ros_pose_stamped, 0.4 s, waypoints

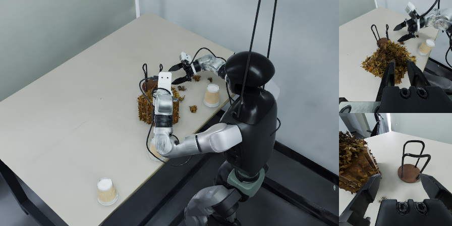R 436 -132 99, 62 70 -37, 74 -67 -3, 82. L 331 24 185, 45 -69 -57, -83 -56 3, 23. Camera -321 786 1145, 44 -52 -73, -76 -65 0
right_pose: {position: {x: 0.4363, y: -0.1318, z: 0.0993}, orientation: {x: -0.759, y: -0.326, z: -0.509, w: 0.240}}
right_gripper: {position: 0.0822}
left_pose: {position: {x: 0.3306, y: 0.0235, z: 0.1850}, orientation: {x: 0.784, y: -0.410, z: 0.405, w: 0.231}}
left_gripper: {position: 0.0228}

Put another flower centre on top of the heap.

right_pose: {position: {x: 0.4361, y: -0.1319, z: 0.0991}, orientation: {x: -0.759, y: -0.326, z: -0.509, w: 0.241}}
left_pose: {position: {x: 0.3322, y: 0.0137, z: 0.1681}, orientation: {x: 0.784, y: -0.411, z: 0.407, w: 0.226}}
left_gripper: {position: 0.0195}
